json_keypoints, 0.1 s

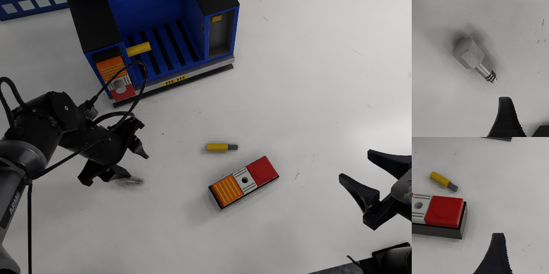R 175 -219 161, 77 35 -53, 41 -91 0, 62. L 308 158 77, -9 -33 -94, 53 -81 24, 44. Camera 91 66 683, 36 -9 -93, -24 -97 0
{"right": {"points": [82.7, -260.4, 224.3, 158.6, -181.3, 160.4, 192.3, -256.0, 160.6]}, "left": {"points": [318.2, 198.1, 190.0, 324.7, 131.9, 85.1, 291.1, 183.9, 69.6]}}

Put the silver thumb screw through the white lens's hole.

{"right": {"points": [82.7, -260.5, 224.2, 158.6, -181.5, 160.2, 192.3, -256.3, 160.4]}, "left": {"points": [319.6, 221.5, 184.2, 329.2, 155.6, 79.5, 285.3, 198.8, 67.1]}}
